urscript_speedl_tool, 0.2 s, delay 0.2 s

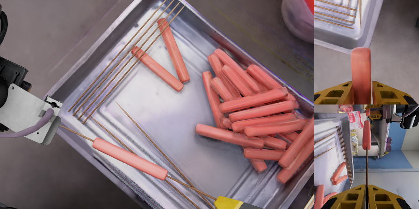R 94 619 16, -76 1 65, 0 -100 1, 1. L -216 615 165, 8 99 10, -42 12 -90, 17. Camera 1001, 0 97 26, 100 0 0

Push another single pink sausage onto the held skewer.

speedl(in_tool([0.000, 0.000, 0.000, 0.00, 0.00, 0.00]), a=5) # right
rq_move(255) # right
speedl(in_tool([0.032, 0.000, 0.009, 0.00, 0.00, 0.00]), a=5) # left
rq_move(219) # left
